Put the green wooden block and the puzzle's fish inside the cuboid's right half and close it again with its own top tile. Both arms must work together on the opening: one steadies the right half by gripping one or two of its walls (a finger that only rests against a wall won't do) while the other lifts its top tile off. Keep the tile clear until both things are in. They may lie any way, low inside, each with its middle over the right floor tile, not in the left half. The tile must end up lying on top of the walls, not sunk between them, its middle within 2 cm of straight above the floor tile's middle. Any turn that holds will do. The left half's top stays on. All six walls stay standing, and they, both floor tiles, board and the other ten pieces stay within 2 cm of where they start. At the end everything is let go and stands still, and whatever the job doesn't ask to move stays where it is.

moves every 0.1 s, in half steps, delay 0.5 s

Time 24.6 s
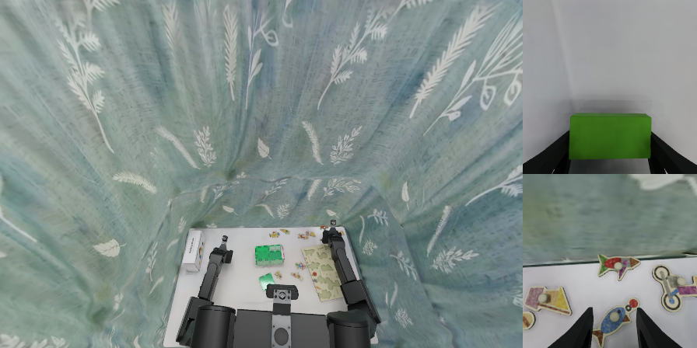C549 R600802399504571571600501494034e618767289 L451814374505590543599502485057e423778279

L526504527500496498490e513496530
L510514519502496500490
L502520515
L505518514
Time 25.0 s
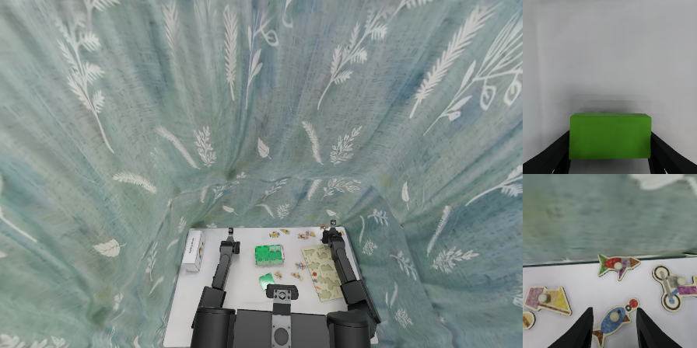C549 R600802399504571571600501494034e618767289 L460814385499590543600501500057e434781289

L505506512502500499522
L503502505500500500522
L504502501500502500515
L506502500
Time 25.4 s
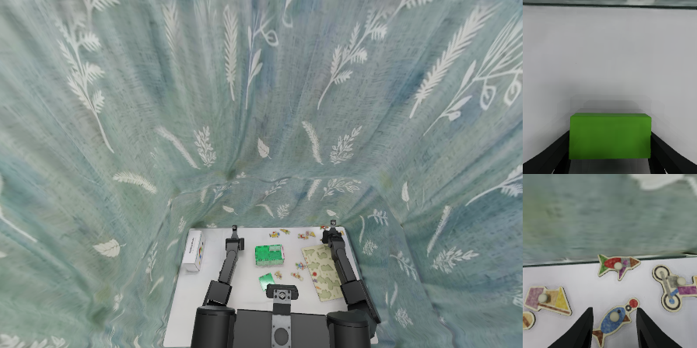C549 R600802399504571571600501494034e618767289 L463819388498591542600501503057e438781294

L506480500
L504458499
L507448504502516500482
L503442511508530502481
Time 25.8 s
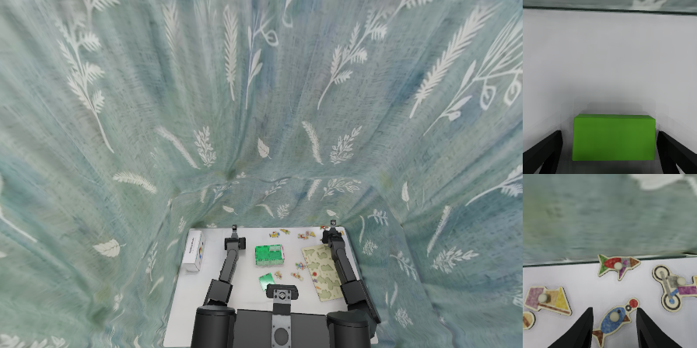C549 R600802399504571571600501494034e618767289 L463819389498590544600501504076e439781295

L492450515506536501491
L480458515505536505500
L482462514507536506500
L491466512505538503500e436460525
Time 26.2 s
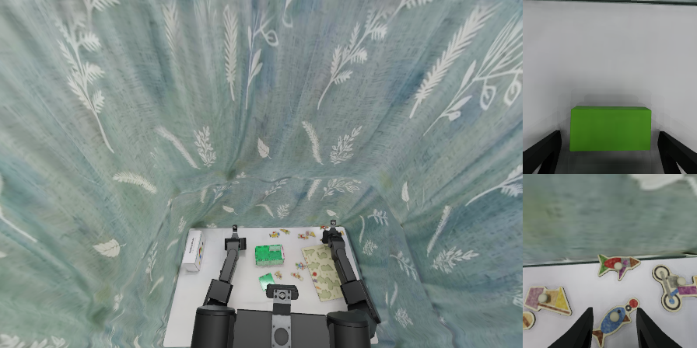C549 R600802399504571571600501494034e618767289 L466817388500592540600500499068e437781296

L487470511503536505500e437456529
L480470513504538509500
L484474513503536505500
L486480507501536504500
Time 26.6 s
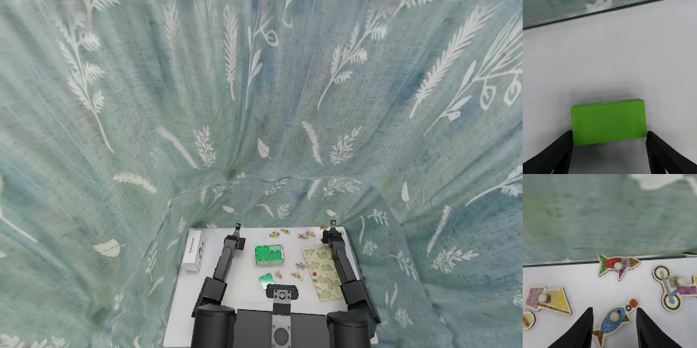C549 R600802399504571571600501494034e618767289 L467813388511592538596500471058e429776298

L483480510500536506500
L482478512500536506500
L484478513501534504500
L483480510501534504500e465448539
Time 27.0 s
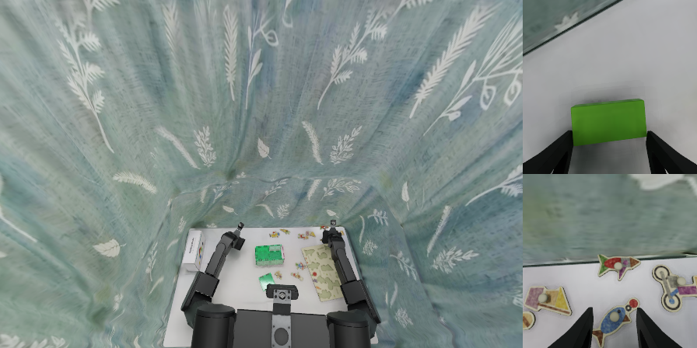C549 R600802399504571571600501494034e618767289 L468810388521592533584501445058e420770303

L483482508501536504500e469446540
L477480511500536508500
L483480510499534506500
L485482511501534504500
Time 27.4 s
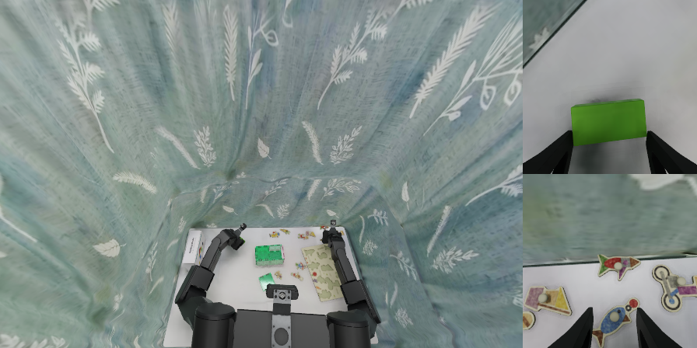C549 R600802399504571571600501494034e618767289 L468808388527593525565501424058e414763309

L483482508499534504500
L482482508499534506500
L482484512499534504500
L485486511499534504500
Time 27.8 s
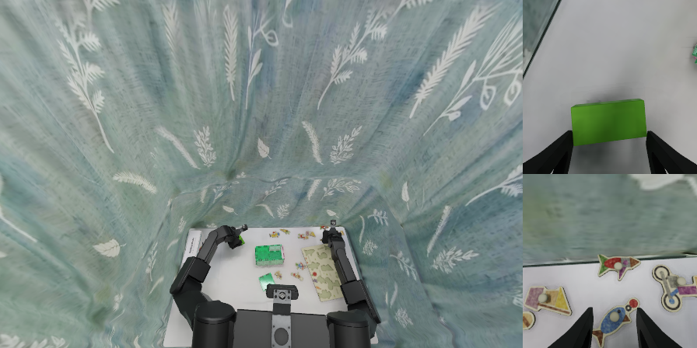C549 R600802399504571571600501494034e618767289 L468806387530594514540501408058e411755317

L487498511501518502500
L494504509
L504508501500502498500
L506510500
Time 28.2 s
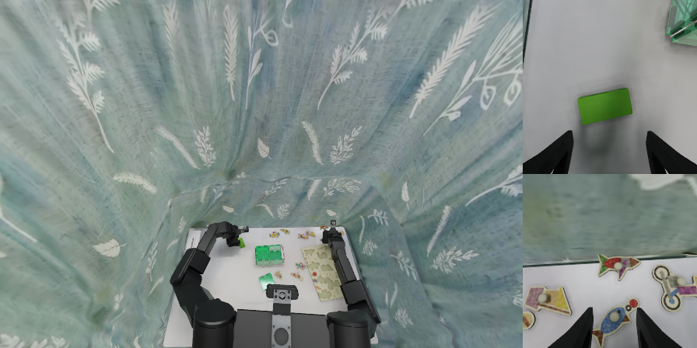C549 R600802399504571571600501494034e618767289 L467804387532595504512500401058e412749323

L506510501500504498500e502492509
L504506501e498488508
L496500501
L496490509
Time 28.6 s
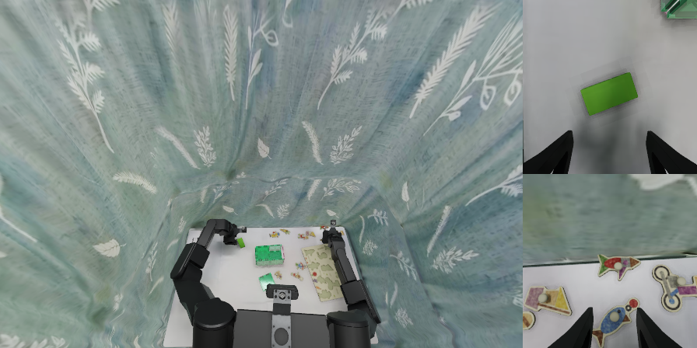C549 R600802399504571571600501494034e618767289 L464805388530595501505500400058e412746327

L496488509
L496488507
L496488507
L496488507
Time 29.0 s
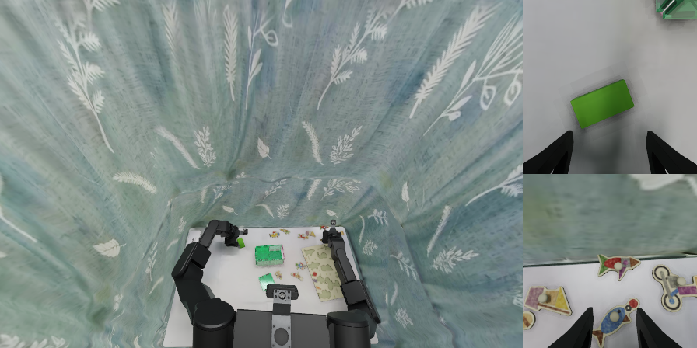C549 R600802399504571571600501494034e618767289 L466809387531595499502498400058e413746328

L500488506
L501492502
hold
hold
L500496500500494500500
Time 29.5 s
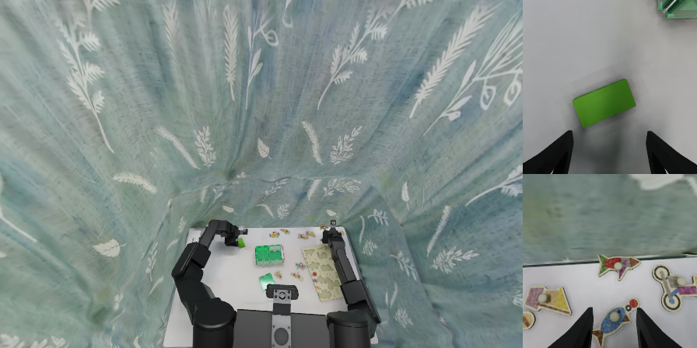C549 R600802399504571571600501494034e618767289 L466808388531595500503499400058e413746328

L500496500500486500500
L499500496500478500500
L498504491498470500500
L499512481496468499500
L501514480496466499500
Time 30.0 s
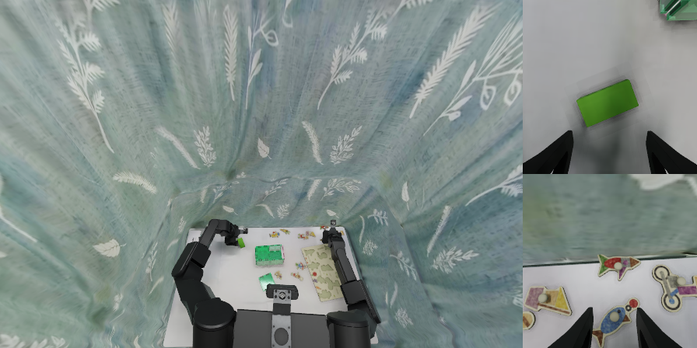C549 R600802399504571571600501494034e618767289 L466807389531595501505500400058e413746328

L504508483498466500500
L506504483499468498500
L508504484499468498500
L508506484499466498500
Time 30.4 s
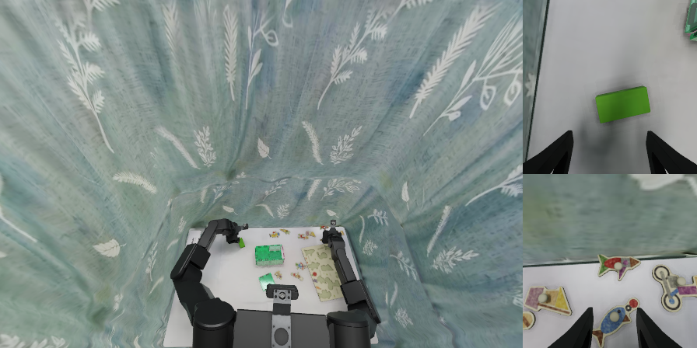C549 R600802399504571571600501494034e618767289 L466805391529595509526501403058e412748325

L513506483499468496500
L515508483499468498500e504522476
L523508483497468497500e509522482
L523508481497470497500
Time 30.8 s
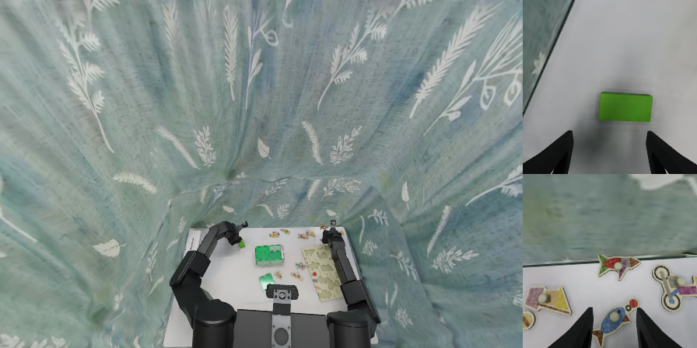C549 R600802399504571571600501494034e618767289 L466804391525595517551502414058e411753319

L523512481499470498500
L524512479497468495500
L523506483497468495500e517522490
L520506487499468496500e516516494
